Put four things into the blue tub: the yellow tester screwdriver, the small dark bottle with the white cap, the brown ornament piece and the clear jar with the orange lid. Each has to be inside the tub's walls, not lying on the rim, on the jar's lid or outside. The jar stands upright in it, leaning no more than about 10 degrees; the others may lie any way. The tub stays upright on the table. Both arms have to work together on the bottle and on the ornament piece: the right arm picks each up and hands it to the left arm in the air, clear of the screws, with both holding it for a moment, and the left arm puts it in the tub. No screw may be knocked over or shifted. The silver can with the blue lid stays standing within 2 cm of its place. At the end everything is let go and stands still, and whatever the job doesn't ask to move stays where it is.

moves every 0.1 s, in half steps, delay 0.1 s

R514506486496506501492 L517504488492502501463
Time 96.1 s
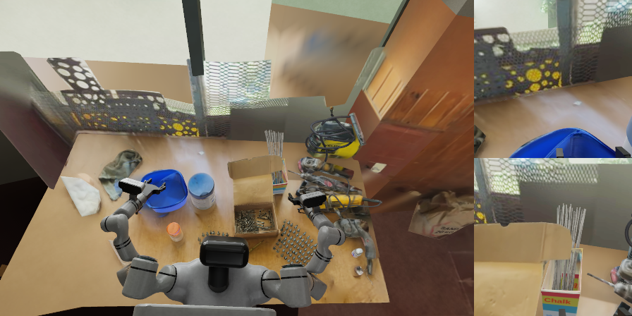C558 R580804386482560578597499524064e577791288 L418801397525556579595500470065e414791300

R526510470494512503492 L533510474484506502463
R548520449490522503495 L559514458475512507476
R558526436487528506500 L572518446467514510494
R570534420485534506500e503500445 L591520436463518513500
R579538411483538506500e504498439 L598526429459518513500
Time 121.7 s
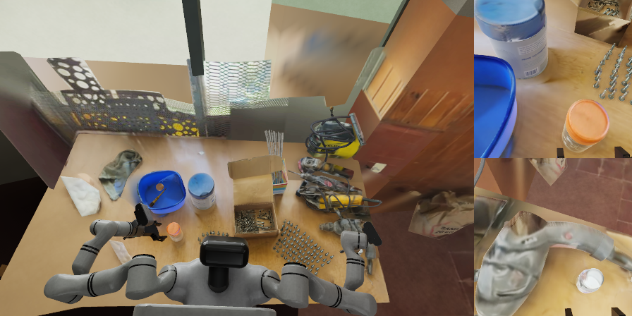C558 R644838328532594511533500405050e606764269 L426825347544586524548499413063e376751277

hold
hold
R518512502 L510516503
R537524503 L523532503
R545532506 L535534508
R547536508 L535528518
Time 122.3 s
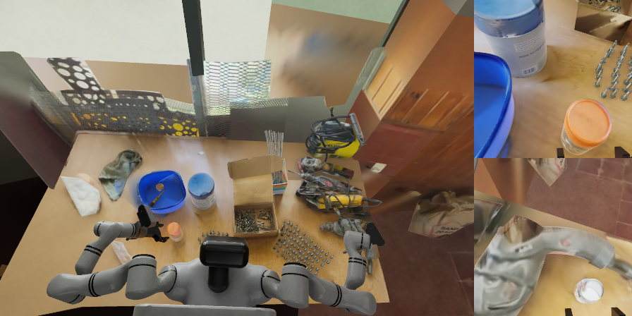C558 R651842329533594511533499406050e606765271 L429831348544587524549499413063e377754278

R535536508 L535518520
R523534507 L531510518
R513530506 L530504516
R509526507 L528504517
R505516505 L518502512
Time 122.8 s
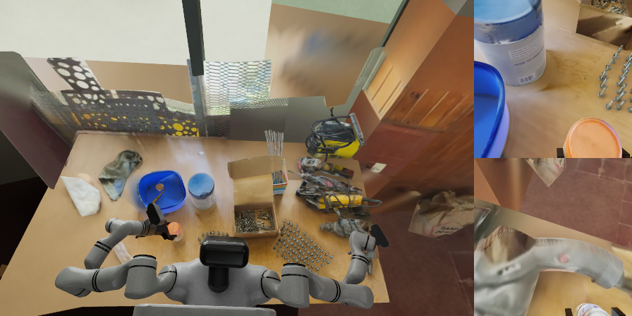C558 R657850330532594511533500405050e606767275 L436834352544587524549499413064e379759283

R500504502 L507500505
hold
hold
R501502496
R501502496
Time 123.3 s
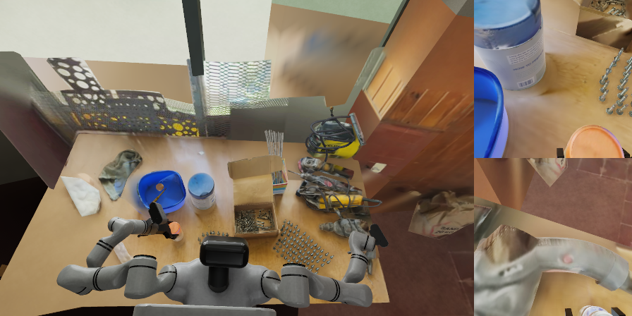C558 R657851330532594511533500406050e605767276 L437834352544586524549500413064e379760285

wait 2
R502502498500500500460 L500498502500500502460
R500502498500500500460 L500498502500500502460
R500500498500500500463 L500500500500500500460
R500500498500500500467 L500500498500500500460
R499500496500502500467 L500500498500500500460
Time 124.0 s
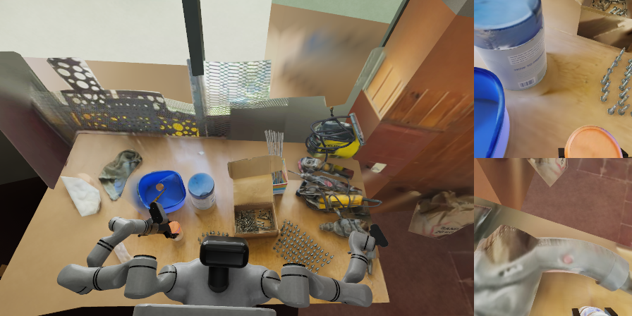C558 R657851331532594511533500406034e605767276 L437834353543587525549500413060e379760285

R499502496500502500467
R501470494 L500472498
R501438494 L502444498
R496406499 L501408506
R480392499 L497388508
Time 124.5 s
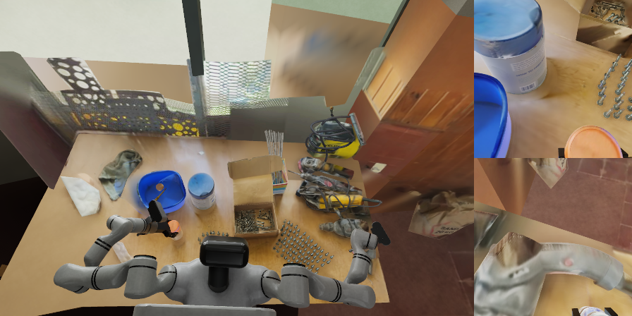C558 R656842331532594512533501405034e607764274 L437826352543587524549500413060e377756286

R478416499 L491388521
R479446497 L487398526
R487478494 L487426526e496466531
R499492496 L493450521e499482522
R503498494 L499478508
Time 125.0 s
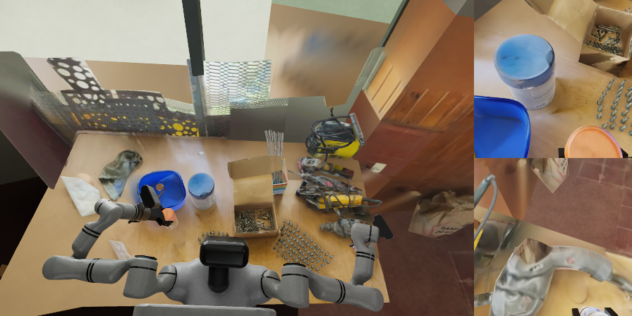C558 R651827332532594512533500406034e610758273 L434802358543587524549500413060e374742292

R503498494 L502488504
R503500496 L502496500
R501500496 L502496500
R501500496 L502496500
R501500496 L502496502
R501500496 L502496502
R501500496
R501500496
R501500496
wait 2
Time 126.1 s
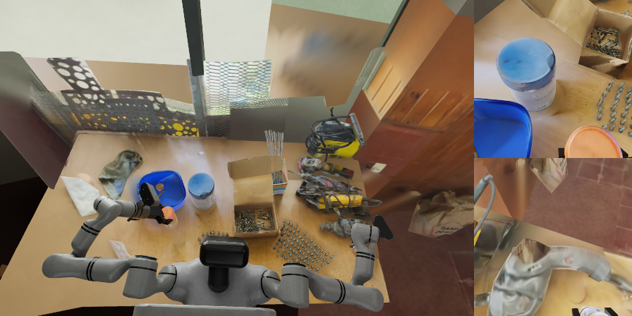C558 R651827332532594511532500405034e610758273 L435801358543587524549500413060e374741294

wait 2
R480494505499500506490 L492494519500496500490
R459490509500500512490 L485490540500492500490
R430482523503498520490 L477488574500488500490
R411478528501500526490 L470486597500484500490
R391474532500500532490 L471488619502478500490
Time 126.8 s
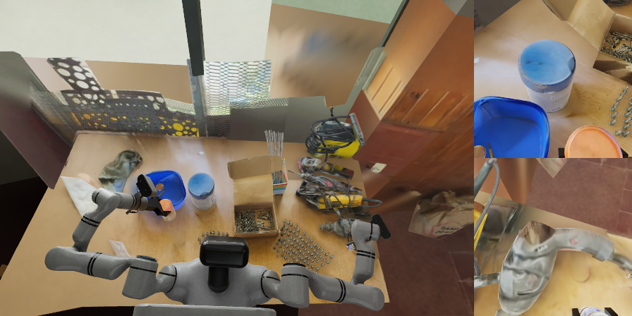C558 R641825332522597510531503405034e610757275 L431799369542587527556499417060e375741301

R378470538503498536490 L476494624502476500490
R374468538503498538490 L484510625502476500490
R373470534501500536490 L490522626502474500490
R371470535501500536490 L500564591500482500490
R369470535501498538490 L506596560502490500490e539564533
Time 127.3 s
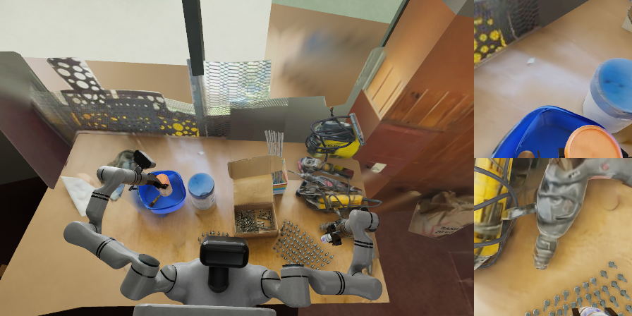C558 R611818339490599510526512404034e610757283 L424802401534586537574500432060e383743319

R369470535503498538490 L505620520e530576510
R369470533503498538490 L506618503
R369470531501498538490 L505590495
R369468533501500538490e489510526 L503562496
R369468533503500538490e488512520 L502542502
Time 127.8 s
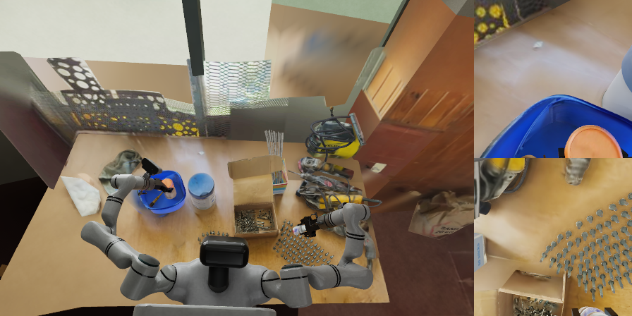C558 R578811346458590510518519404034e607762292 L424827406533586538576500435060e389756322

R373468530503498538490 L500540498
R369468529503498538490 L502524498
R367468531501500538490 L502510498
R367466529501500540490
R367466529503500540490
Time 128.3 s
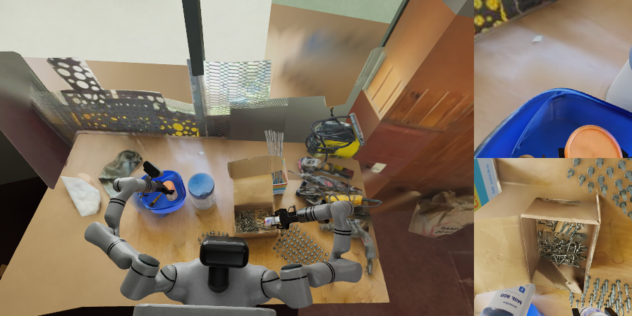C558 R546803353431571512508524403034e601769298 L424832406533586538576500435060e391759322

R368466527503498538490
R368464527501498538490
R372464526501500538490
R378466524501500536490
R415476517501500526490
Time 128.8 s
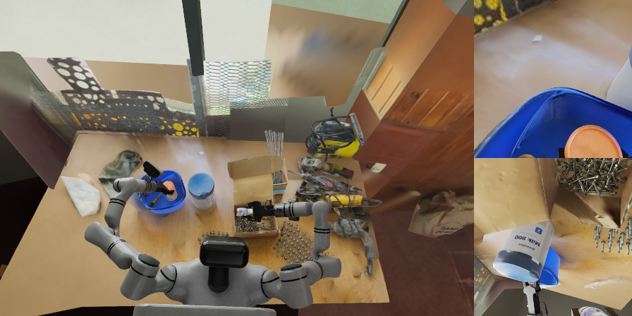C558 R515796360412545513498526403034e588781302 L424833406533586538576500435060e391760322

R447484509502500516490
R463490509501500510490
R463490507501498510490
R474492505501498506490
R486494502
